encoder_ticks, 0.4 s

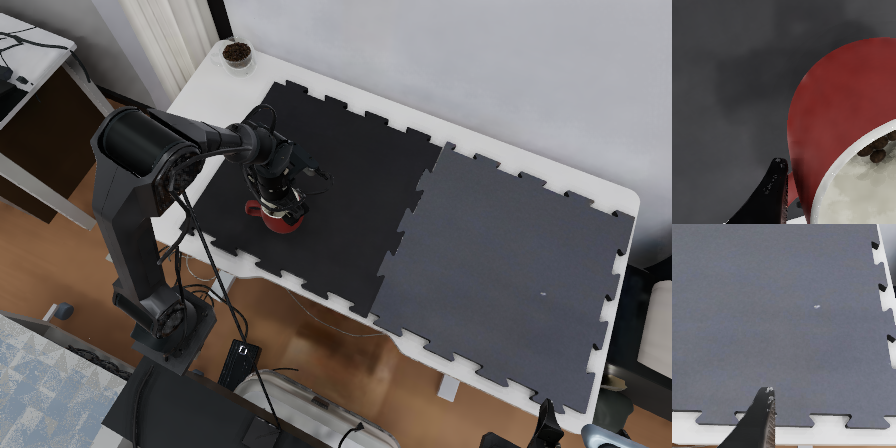R joints 4 1 -26 -4 68 3, 100 -309 357, 76 1 -65, 4 -100 2, 88. L joints -8 111 -51 3 35 9, 288 257 136, -4 0 -100, -36 -93 2, 88. Camera 6 -2 964, 33 15 -93, 41 -91 0
2095,2064,1756,2002,2827,2088,88,1952,3314,1468,2077,2443,2148,88

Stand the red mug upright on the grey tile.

2095,2064,1756,2002,2827,2088,88,1828,3326,1423,2086,2465,2120,48
